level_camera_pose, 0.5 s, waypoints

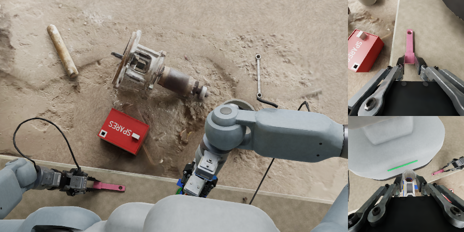R 43 1138 13, -25 82 -51, -89 0 45, 34. L -271 1434 56, 66 75 -7, -10 0 -99, 24. Camera 1551, 0 98 21, 100 0 0
R511785253475582449411500545034 L432859264566575493490500401024

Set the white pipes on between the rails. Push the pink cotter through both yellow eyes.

R511788253475582449411500545000 L432858264566575493490500401000
